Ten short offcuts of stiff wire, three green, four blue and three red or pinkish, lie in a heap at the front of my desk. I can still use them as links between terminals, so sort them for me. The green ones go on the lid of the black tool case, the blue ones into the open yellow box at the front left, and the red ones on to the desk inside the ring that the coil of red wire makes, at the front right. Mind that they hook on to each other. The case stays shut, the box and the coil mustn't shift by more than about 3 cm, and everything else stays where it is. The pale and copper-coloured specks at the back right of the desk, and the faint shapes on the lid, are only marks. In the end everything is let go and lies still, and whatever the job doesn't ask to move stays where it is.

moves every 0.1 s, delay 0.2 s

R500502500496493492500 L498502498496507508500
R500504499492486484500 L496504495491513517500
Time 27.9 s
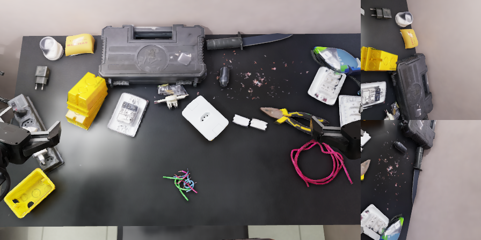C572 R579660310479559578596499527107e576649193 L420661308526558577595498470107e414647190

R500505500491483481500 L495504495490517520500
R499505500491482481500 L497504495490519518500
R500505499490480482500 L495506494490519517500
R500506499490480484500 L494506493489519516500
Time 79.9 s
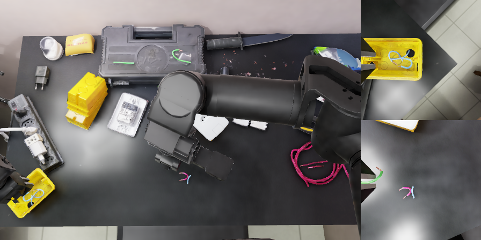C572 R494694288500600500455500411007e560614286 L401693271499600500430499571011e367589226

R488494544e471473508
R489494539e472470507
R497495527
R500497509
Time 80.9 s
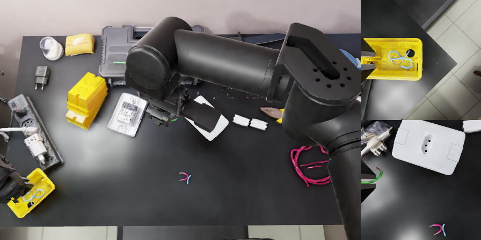C572 R488692313500600500454500411007e545603290 L401693271499600500430499571011e367589226

R493492552510480503495 L555500508501488500500
R494494556511481501495 L562500507500488499500
R491497553510481501495 L563501504499487499500
R490503551510481501495 L565502503499488499500
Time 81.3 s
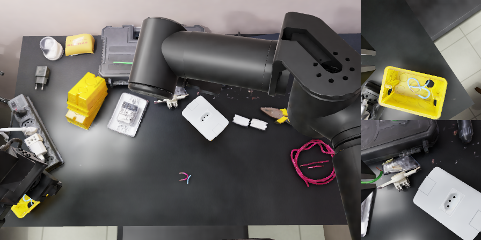C572 R486689335494599515481513403007e544598291 L421692271498600500416499554015e371597236

R492506552511481501495 L565502502500488499500
R495517535510482500495 L565502501500488499500e524523535
R498526520509484499495 L566502500499488499500e529523537
R500525507506489499495 L565502502500489500500
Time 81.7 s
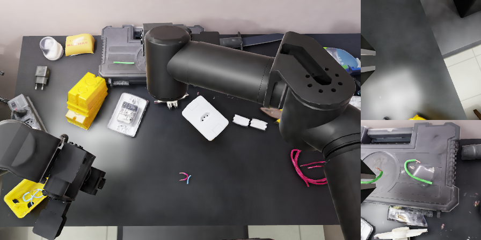C572 R483689356486595529509530405006e544606288 L447693273499600500406499535015e379608249

R502520501503495499495 L565503502500488500500
R501511499501498499514 L565507500499488499500
R501505499500500500509 L565509500499488499500
R499493499500500501506 L559509501500487500500e547521524
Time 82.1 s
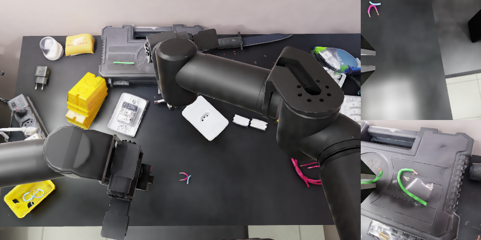C572 R483697360483593534523537410007e544612286 L473694274499600500401499517015e393619262

R500485500e504483508 L553508501500487499500e545515521
R500476501e505475511 L539507501500488500500
R502470505 L530506501500488500500
R501481504 L516503499500493500500
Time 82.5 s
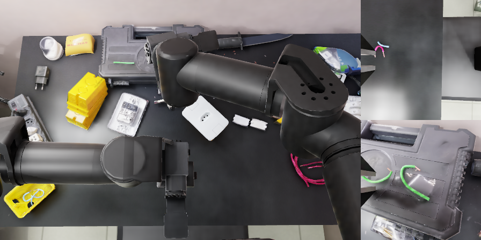C572 R482695358482593533522536409015e546610287 L496697275500600499400500497015e411628269

R500494501 L506500499e506500503
Le501497504
hold
L502499499
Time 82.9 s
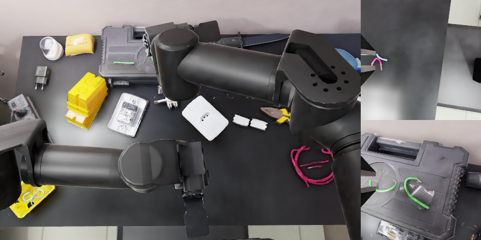C572 R482689360483592534523538410015e547605289 L501699275499600499401499488015e416631270

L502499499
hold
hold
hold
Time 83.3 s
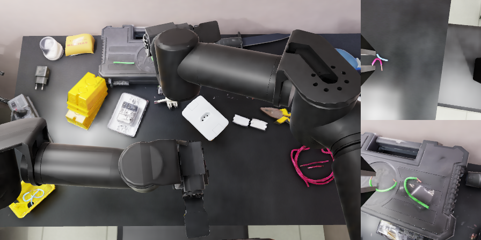C572 R482689360483592534523537410015e548605289 L501698275500600499401499489015e417631270

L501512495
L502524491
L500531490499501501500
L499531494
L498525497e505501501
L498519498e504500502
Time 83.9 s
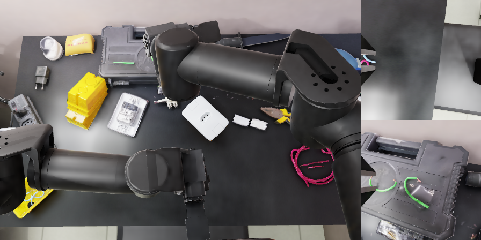C572 R482689360483592534523537410015e548605289 L502707272500600499401500489015e418633269

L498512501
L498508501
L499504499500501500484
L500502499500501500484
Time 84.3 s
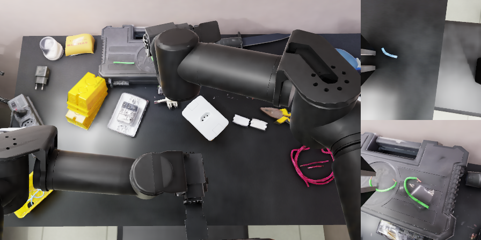C572 R482689360483592534523537410015e548605289 L502714272500600499401500489015e420634269

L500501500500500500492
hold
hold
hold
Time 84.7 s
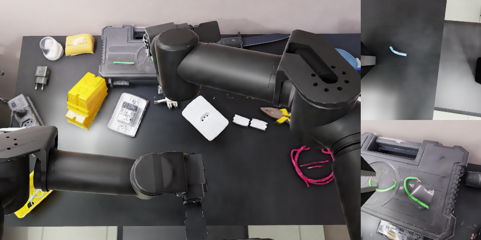C572 R482689360483592534523537410015e548605289 L502714272500600499401500490000e420634269

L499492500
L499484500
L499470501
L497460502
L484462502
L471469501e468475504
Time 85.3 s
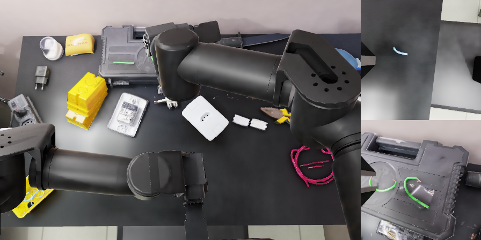C572 R482689360483592534523537410015e548605289 L502706271499600499400499490000e417632269

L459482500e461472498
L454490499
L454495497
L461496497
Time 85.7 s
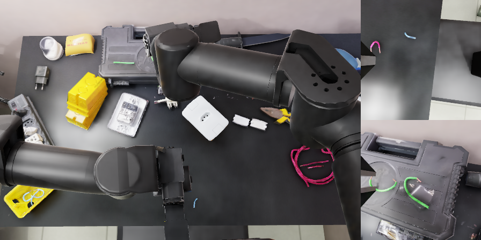C572 R482689360483592534523537410015e548605289 L490696271500600499401500490000e406624270

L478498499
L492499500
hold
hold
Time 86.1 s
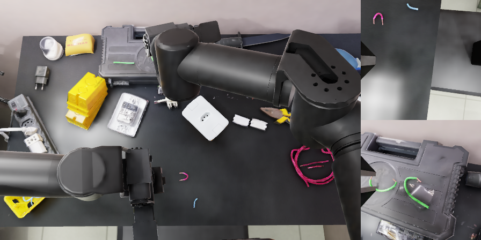C572 R482689360483592534523537410015e548605289 L477695270500600499401500489000e395618265

hold
L512501498500507500518
L525503495500513500518
L541505492500515500514
L548507491500515500505
L548506491500516500500
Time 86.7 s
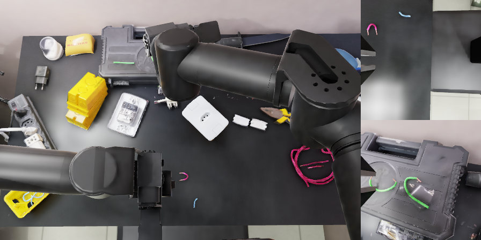C572 R482689360483592534523537410015e548605289 L484695269500600499400500502015e401620269

L542506491500516501500e547501524
L533505493500515500500e540496520
L526503496500515500500
L512502499500509501500
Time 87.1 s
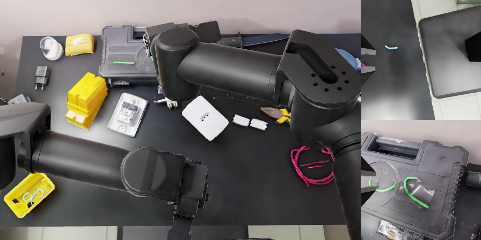C572 R482689360483592534523537410015e548605289 L501698265500600499402500521017e418623277

L505500501
hold
hold
hold
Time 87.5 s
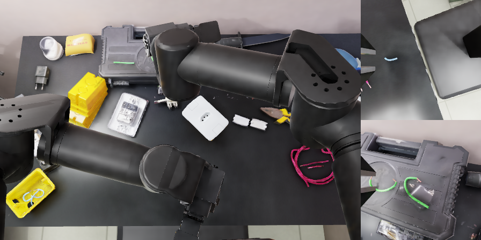C572 R482689360483592534523537410015e548605289 L507698263499600499406500534018e426622280

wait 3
L499512495
L498524490500501500500
L498530489
L499531493500502500500
L499525496
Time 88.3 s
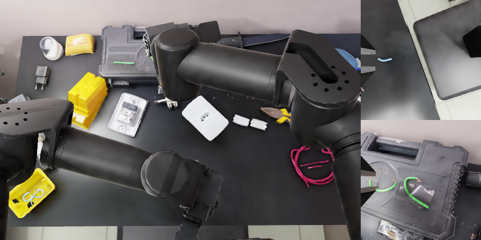C572 R482689360483592534523537410015e548605289 L507704262499600499406500535018e427624279

L498519497
L500512499
L500508499
L500503499500500500482
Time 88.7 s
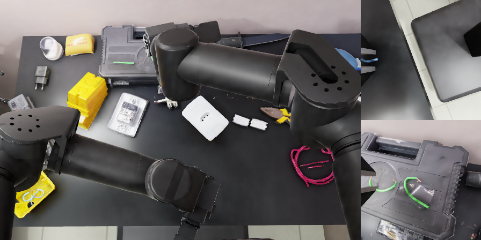C572 R482689360483592534523537410015e548605289 L507713260499600500407500537018e429627277

L500501499500500500482
L500501499500500500491
hold
hold
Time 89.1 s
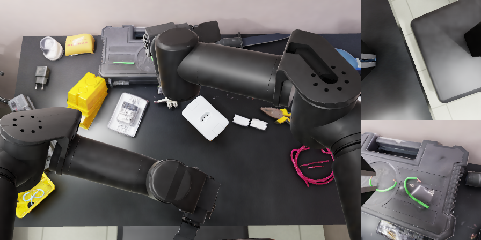C572 R482689360483592534523537410015e548605289 L507714260500600499407500537005e429628277

hold
L500492500
L500483500
L499467501
L497458502
L482463503
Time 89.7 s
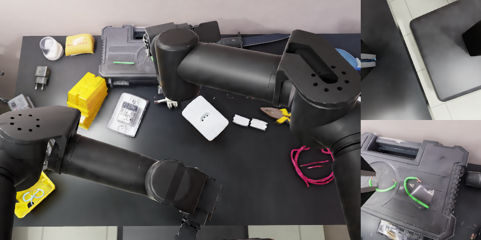C572 R482689360483592534523537410015e548605289 L506710259499600499407499537005e428626278

L467472504
L455484504
L453492504
L450496503
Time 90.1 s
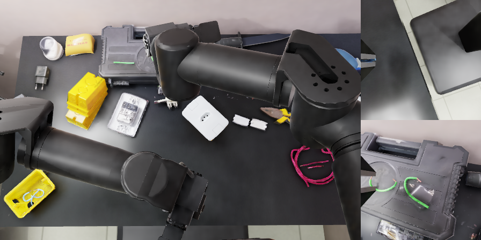C572 R482689360483592534523537410015e548605289 L497697260499600499407500537004e417620278

L449496502
L454496502e462474483
L459497502e468475484
L477497502
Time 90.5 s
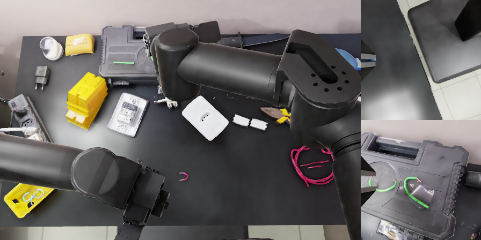C572 R482689360483592534523537410015e548605289 L477695262500600499407500537004e399612272

L492499501
hold
hold
hold
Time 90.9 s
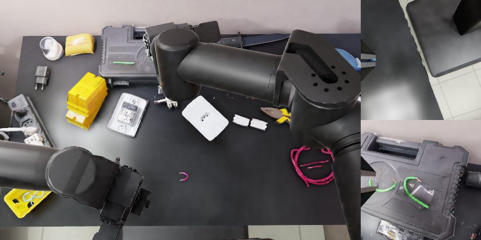C572 R482689360483592534523537410015e548605289 L469695262499600499407500537004e392607269

R502500491497505500500 L483499501500493500496
R504501481494509500500 L466499501500486500496
R503502470493509501500 L449499501500483500496
R504502464494510501500 L442498501500483500496
R505502459494510501500 L437498501500483501496
R504503455494509502500e512508498 L436498501500483501496
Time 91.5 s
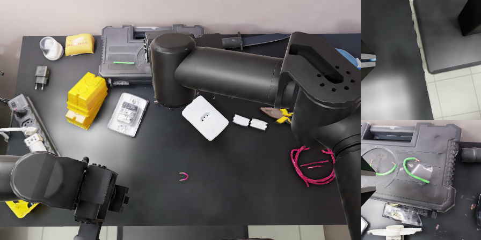C572 R485689351487595529511530405015e549606289 L454694263500600499402500519004e380601255

R506503454494510501500e511511496 L436499502500483501496
R507502455494510500500 L435499503500482501496
R504503453494510501500 L435498503500482500496
R505504453494510501500 L435498504501483500496
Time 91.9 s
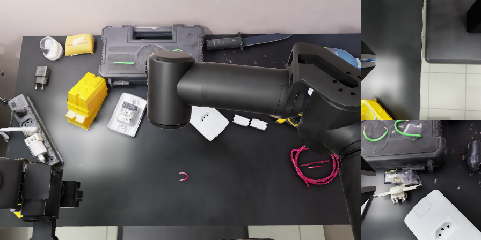C572 R488690333491597523495523403015e554610288 L428694264500600498400500496004e369593231

R505505452493510501500e504503498 L438505505501483501496
R508503458495511500500 L441512504500482501496
R510505455494513499500 L462524502500485501496
R511507452494514498500 L481533501500487501496e500508509
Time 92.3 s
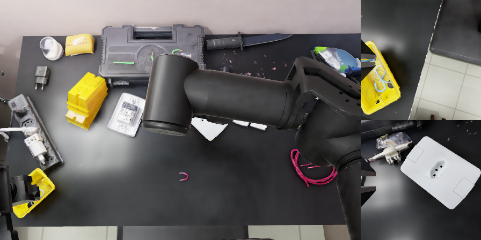C572 R489692314492598516482514403015e556616285 L403695265501600499404501472004e367589215

R511511451493514498500 L496530497499494500496
R511514452493514498500 L499522498
R510514459493514498500e516500499 L500511500500500501514
R509513469494512497500e514492504 L499504498499500501509
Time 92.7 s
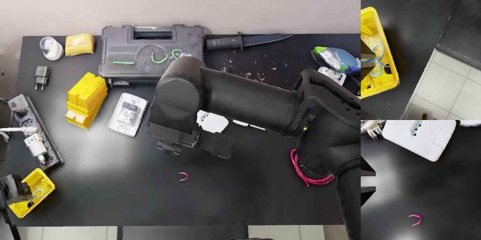C572 R492694297495599510466508406015e558621282 L396706266501600499409500458004e367590217

R508508482497510496500 L500488499500500500506
R506507484496510497500 L500476500
R503505489497506499500 L500464503
R502502496 L500458504
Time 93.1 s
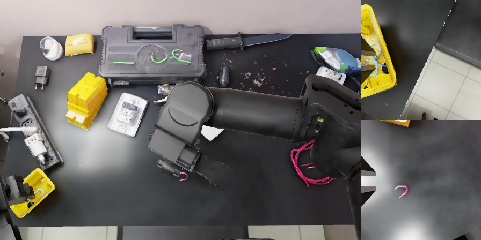C572 R495698285499600502450501414015e563622281 L396705265500600498409499458012e367590216

R500500500 L500473505
Re499496503 L499491505
L500499502
hold
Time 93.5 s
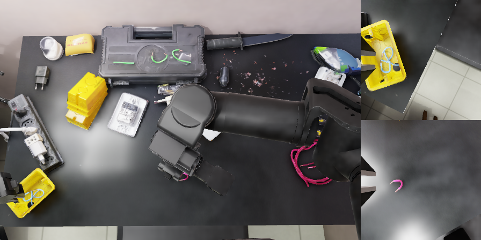C572 R495699283500600500447500415015e564623280 L396693266500600499409500458012e367589208

hold
hold
R503512498500502500500
R506524497500505500500
R507531495499506499500
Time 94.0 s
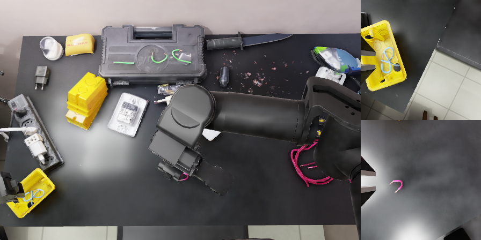C572 R495700283500600501446500416015e564623280 L396693266500600499409500458012e367589208

R505531496499506499500
R502524497499503500500
R500518497
R499511499
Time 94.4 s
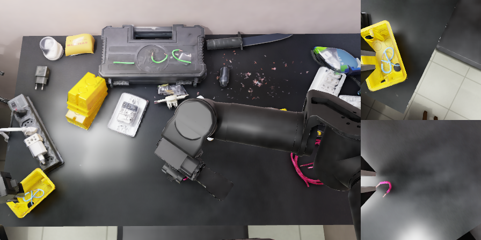C572 R497711283500600501440501420015e565627277 L396693266500600499409500458012e367589208

R500508499
R500504499
R500502498
R500501498
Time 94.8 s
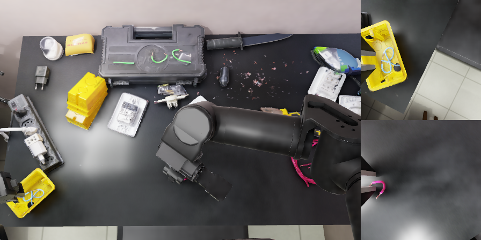C572 R497715282500600500440500420015e564629276 L396693266500600499409500458012e367589208

R501501498
R501501498500500500485
R501501499500500500485
R501501499500500500494
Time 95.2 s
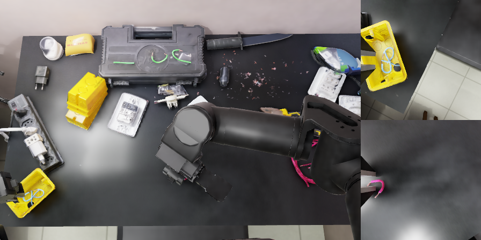C572 R497715282500600500440500420015e564629276 L396693266500600499409500458012e367589208

hold
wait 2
R501493500
R501485500
R500472501
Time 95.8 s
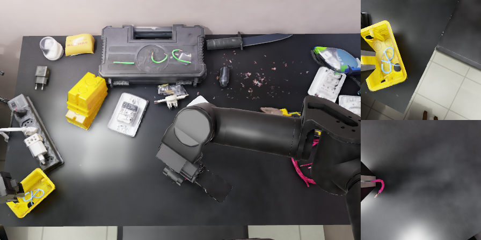C572 R498715281500600500440500420002e565629276 L396693266500600499409500458012e367589208

R499463503
R509462505
R520464506
R529476506
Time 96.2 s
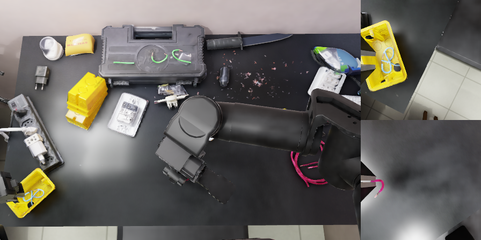C572 R499704281501600499441500420002e568626277 L396693266500600499409500458012e367589208

R531487506
R519494503
R504497502
R498498501
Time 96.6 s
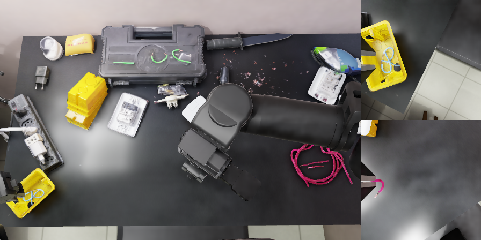C572 R509696282501600500440500420002e579621277 L396693266500600499409500458012e367589208

R498498501
R498498501
R498498501
R498499501
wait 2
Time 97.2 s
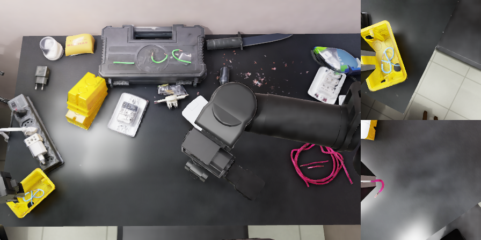C572 R511695282501600500440500420002e580621277 L396693266500600499409500458012e367589208

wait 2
R517500501
R534501502500499500499
R552502504500498499499
R559502503
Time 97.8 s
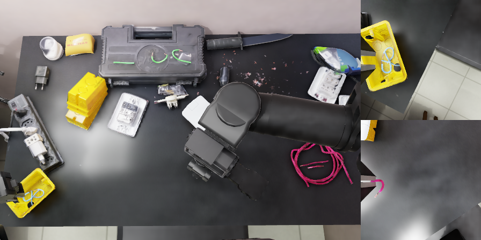C572 R512695282500600500441500419002e581620277 L396693266500600499409500458012e367589208

R564502505500499499499
R564502504
R563502503500499500499
R563502503e541473471
